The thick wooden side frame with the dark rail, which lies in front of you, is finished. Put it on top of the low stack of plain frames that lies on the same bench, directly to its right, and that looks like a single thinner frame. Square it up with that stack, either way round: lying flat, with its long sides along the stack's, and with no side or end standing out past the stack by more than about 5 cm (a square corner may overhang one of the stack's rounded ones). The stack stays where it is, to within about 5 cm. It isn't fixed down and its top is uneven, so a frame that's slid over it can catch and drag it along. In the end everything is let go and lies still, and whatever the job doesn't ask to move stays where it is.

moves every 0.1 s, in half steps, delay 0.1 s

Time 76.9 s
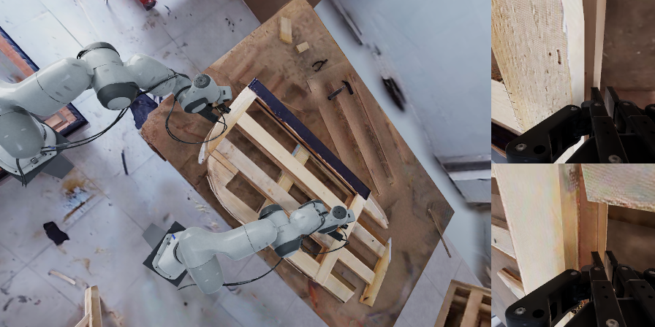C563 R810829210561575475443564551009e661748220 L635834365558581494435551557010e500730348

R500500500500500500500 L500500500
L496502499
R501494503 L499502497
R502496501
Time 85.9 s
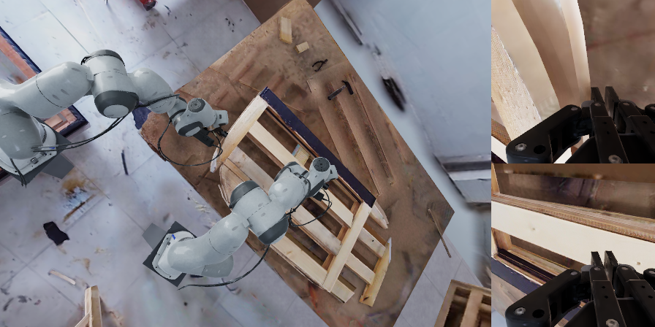C563 R748798268554581478436557552009e613701242 L633836334560578486441556558009e502726341

R452498547499498504500 L513494487
R452500547 L513494487499498497500
R451498549499500504500 L514494486
R453498546 L514494486
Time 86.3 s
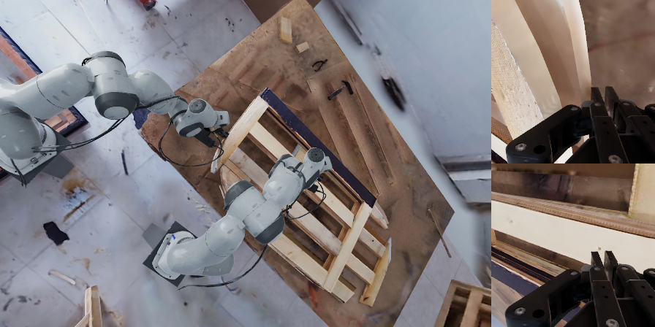C563 R738798278552583479434555552009e608699242 L634835333561578486441556558009e502726340

R459496540501500503500 L514494486
R470496531501498503500e493492493 L515494488
R476498522 L512494489
R488498514 L516494487
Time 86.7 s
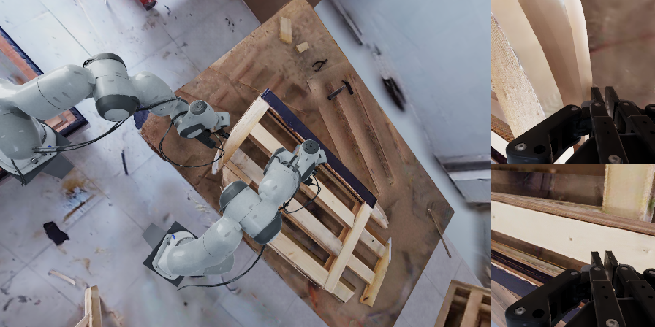C563 R730797285550584479433553552009e604698242 L635835332561578486441556558009e503727339

R498500506 L516494487498500496500
R499502504 L517492485
R499500504 L517492485
R499500504 L515494484
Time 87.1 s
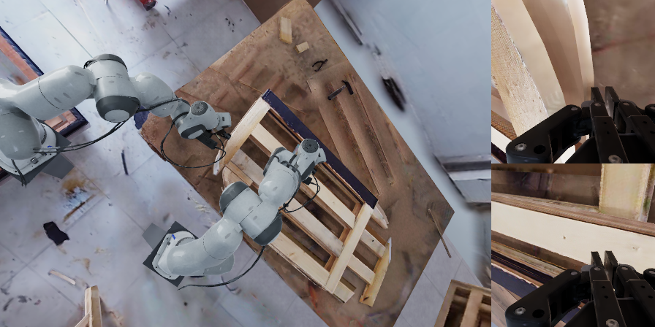C563 R729797285550584479433553552009e604697241 L636834331562577486441557557009e503727338

R502500504 L517492482
L518492483
L517494485499500497500
L516494487
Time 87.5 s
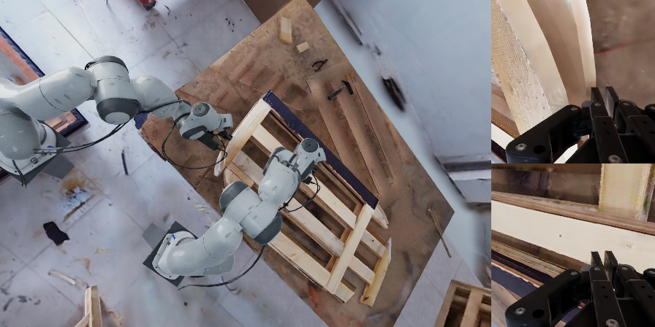C563 R730798286550584479433553552009e604698242 L638833330562577486442557557009e504727337

L514494486
L515494484499498497500
L517494485
L511500491
